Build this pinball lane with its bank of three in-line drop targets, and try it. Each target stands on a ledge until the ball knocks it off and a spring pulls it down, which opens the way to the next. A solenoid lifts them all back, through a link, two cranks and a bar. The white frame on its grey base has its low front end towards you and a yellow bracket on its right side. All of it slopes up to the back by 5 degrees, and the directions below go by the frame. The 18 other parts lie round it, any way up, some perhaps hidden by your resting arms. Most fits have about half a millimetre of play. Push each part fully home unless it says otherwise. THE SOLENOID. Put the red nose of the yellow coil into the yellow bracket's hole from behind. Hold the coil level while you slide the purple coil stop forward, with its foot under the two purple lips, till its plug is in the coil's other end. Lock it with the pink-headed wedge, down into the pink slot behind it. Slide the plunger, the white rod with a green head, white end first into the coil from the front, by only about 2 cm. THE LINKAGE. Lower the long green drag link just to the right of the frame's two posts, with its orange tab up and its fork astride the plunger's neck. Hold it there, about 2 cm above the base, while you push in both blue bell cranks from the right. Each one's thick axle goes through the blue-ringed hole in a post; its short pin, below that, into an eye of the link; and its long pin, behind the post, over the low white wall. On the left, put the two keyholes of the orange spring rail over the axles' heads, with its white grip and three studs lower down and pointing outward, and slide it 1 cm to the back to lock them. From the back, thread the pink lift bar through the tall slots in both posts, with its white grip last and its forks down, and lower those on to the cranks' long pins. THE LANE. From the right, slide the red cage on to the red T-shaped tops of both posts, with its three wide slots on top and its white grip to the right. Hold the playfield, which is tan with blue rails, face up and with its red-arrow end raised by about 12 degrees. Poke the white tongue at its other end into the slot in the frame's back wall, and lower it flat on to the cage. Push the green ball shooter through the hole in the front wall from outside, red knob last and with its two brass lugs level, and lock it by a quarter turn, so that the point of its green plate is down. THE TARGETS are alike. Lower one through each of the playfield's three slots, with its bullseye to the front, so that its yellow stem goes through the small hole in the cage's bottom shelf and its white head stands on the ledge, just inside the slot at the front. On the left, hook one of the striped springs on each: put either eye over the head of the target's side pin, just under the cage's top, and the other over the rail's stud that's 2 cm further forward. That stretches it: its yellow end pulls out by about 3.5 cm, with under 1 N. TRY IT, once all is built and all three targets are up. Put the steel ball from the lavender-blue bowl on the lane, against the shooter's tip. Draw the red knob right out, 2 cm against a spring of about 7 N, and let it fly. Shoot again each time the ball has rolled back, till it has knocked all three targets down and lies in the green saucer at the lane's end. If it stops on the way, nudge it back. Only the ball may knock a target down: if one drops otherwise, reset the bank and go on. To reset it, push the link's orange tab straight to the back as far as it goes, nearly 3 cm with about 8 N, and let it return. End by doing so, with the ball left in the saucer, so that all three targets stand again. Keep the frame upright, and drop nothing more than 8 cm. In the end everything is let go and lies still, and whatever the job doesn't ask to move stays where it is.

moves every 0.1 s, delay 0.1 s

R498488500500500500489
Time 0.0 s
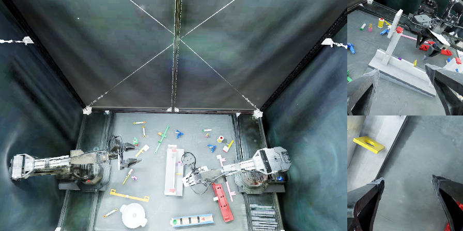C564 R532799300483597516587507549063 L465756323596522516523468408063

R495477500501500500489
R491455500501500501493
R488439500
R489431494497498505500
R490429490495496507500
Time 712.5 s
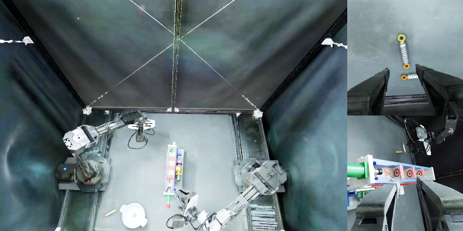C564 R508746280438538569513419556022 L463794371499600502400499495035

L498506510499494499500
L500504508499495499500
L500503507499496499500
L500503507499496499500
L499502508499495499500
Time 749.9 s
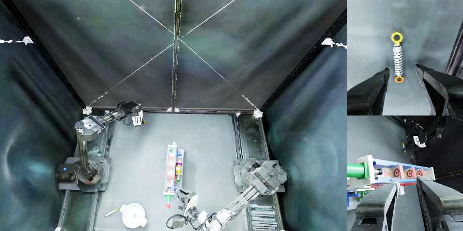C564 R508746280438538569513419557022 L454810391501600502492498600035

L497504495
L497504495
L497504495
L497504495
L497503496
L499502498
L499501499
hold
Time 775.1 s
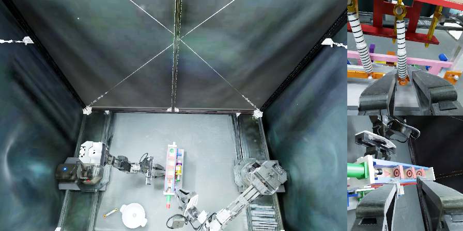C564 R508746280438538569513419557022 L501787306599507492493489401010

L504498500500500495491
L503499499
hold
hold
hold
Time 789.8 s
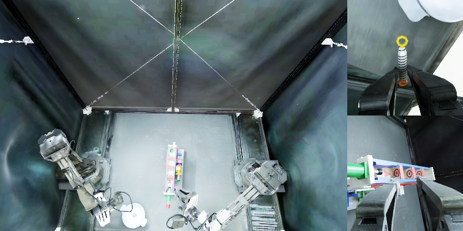C564 R508746280438538569513419557022 L422795255511598485543482412010

L531478502483505484491
L538482503485503484491
L541485506488501485491
L536489506491500487491
L536490509493499488491
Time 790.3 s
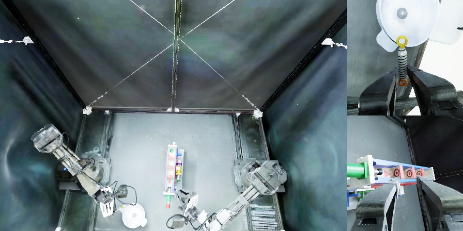C564 R508746280438538569513419557022 L436788258531588464529456415010

L537490512495498487491
L540490515496497486491
L540492517498496485491
L540494519499495485491
L539495520500495486491
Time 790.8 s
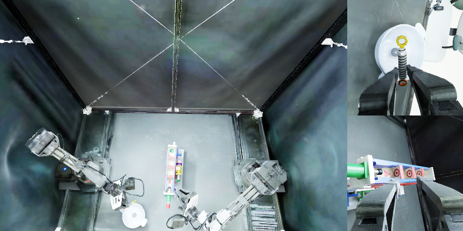C564 R508746280438538569513419557022 L452785264549578461521446419010

L539496522502495486491
L538496523504494485491
L535497521504495486491
L534498522506495486491
L535497525507494485491
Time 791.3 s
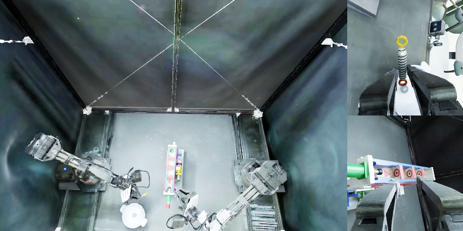C564 R508746280438538569513419557022 L467784274566568469516446417010

L530497522506495486491
L530498522508495485491
L532498524510495484491
L525498520506494488491
L524497520507495487491
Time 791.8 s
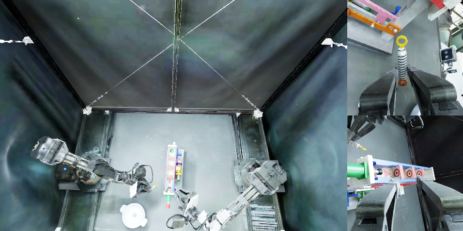C564 R508746280438538569513419557022 L480784284581555481511454412010

L525497519509497485491
L520497515508498488491
L519496513508499487491
L518496511509500486491
L516495510508499487491
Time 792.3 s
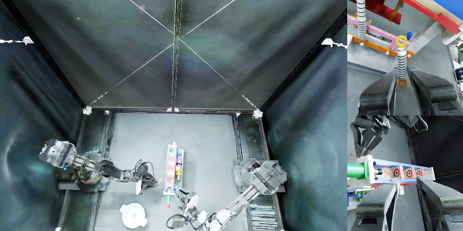C564 R508746280438538569513419557022 L489784291590542490507462408010

L514494508507500486491
L512495506507500486491
L511494507507500487491
L508494504505501490491
L507494504505501489491
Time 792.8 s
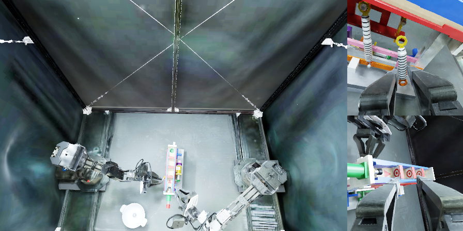C564 R508746280438538569513419557022 L494783294596526494501471404010

L507494504507501486491
L506494503506501487491
L504492503506502487491
L502492502506502487491
L501493502505501488491
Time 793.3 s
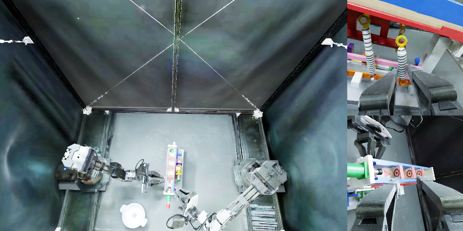C564 R508746280438538569513419557022 L496781296599510493495480402010

L499494501504501490491
L499494501502501493491
L499496501501500496491
L500497501
L500497501
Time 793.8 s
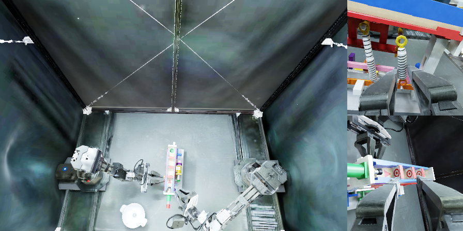C564 R508746280438538569513419557022 L497780296600500492492485401010

L500497500
L499496499
L499496499
L500496500
L500496500
L500496500
L500496500
L499496499
L499496499
L500496500
L499497500
L502497500
L505497500502501498491
L507497499
L510496500
L508494500
L506495500
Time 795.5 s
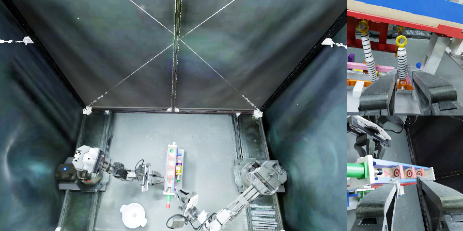C564 R508746280438538569513419557022 L498781296600500491491487401010

L504494500
L504495500
L504495500
L504495500
L504494500
L504494500
L504494500
L504494500
L503494500
L504494500
L503495500
L502495500
L502496500
L502496500
L502496500
L502496500
L502495500
L501496500
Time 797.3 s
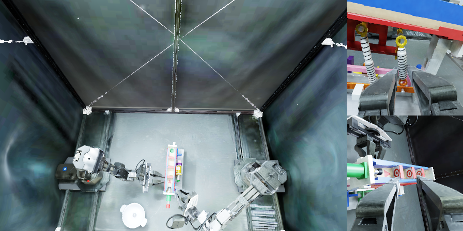C564 R508746280438538569513419557022 L499780296600500491491487401010

L501497500
L501497500
L501497500
L500497500
L500497500
L500497500
L500497500
L500498500
L500497500
L500498500
L500498500
L500498500
L500498500
L500498500
L500498500
L500498500
L500498500
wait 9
L502499500
L503499500
L505499501
L505499501
L504500501
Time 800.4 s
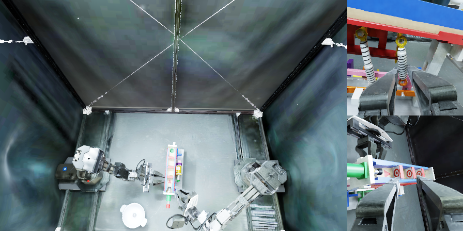C564 R508746280438538569513419557022 L500779296600498491491487401010

L502501501
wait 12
L501501499
L503501500
L504500499
L504500499
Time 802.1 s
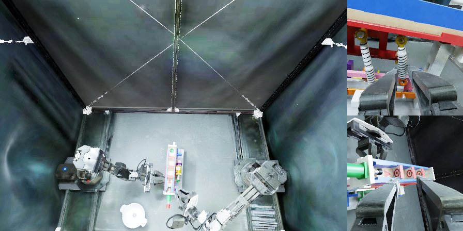C564 R508746280438538569513419557022 L501780296600499491491487401010

L503500500
hold
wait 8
L497500500500500501491
L495500500500501503491
L493500500501501507491
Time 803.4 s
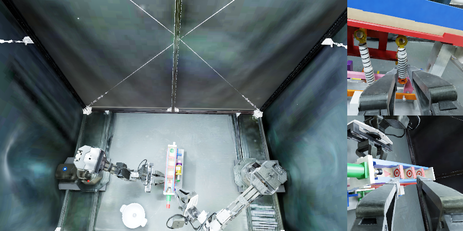C564 R508746280438538569513419557022 L502780296600500491491487401010

L491499501501501509491
L491500500500502510491
L491501501500502509491
L492502501500501506491
L493501501500500503491
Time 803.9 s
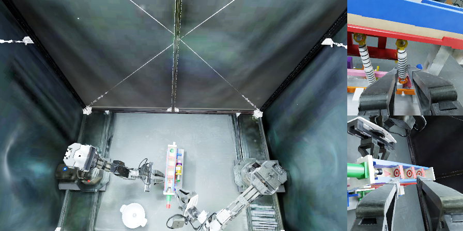C564 R508746280438538569513419557022 L501779296599510489491487401010

L494501501
L494502500
L494502500
L494502500
L494502500
L494502500
L494502500
L494502500
L494502500
L494502500
L494502500
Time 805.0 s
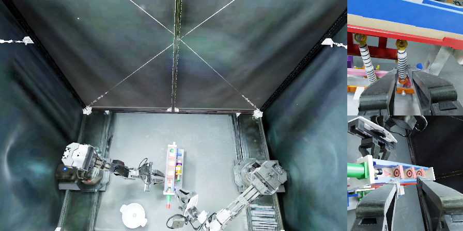C564 R508746280438538569513419557022 L500780296599512489491487401010

L495501500
L497501499
hold
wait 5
L500500499500500501491
L500499498500501502491
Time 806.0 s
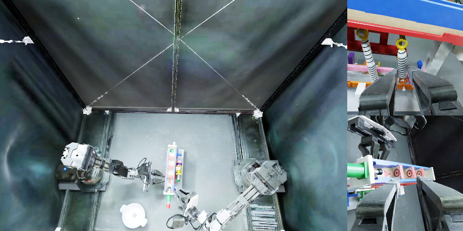C564 R508746280438538569513419557022 L499780296599513490491487401010

L501499498
L501499498
hold
L502498499
L502498499
L502498499
L502498499
L502498499
L502498499
L502498499
L502498500
L502498499
L502498500
L502498500
L502498500
L502499499
L502498499
L502498500
L502498500
L502498500
L502498500
L502498500
L502498500
L502498500
L502498500
L502498500
L502498500
L502498500
L503498500
L503499500
L503499500
L503499499
L503499499
L503499500
L503499500
L503499500
L503499499
L503499499
L503499500
L503499500
L503499500
L503499499
L503499499
L503499500
L503499500
L503499500
L503499499
L503499499
L503499500
L503499500
L503499500
L503499499
L503499500
L503499500
L503499500
L503499500
L503499499
L503499499
L503499500
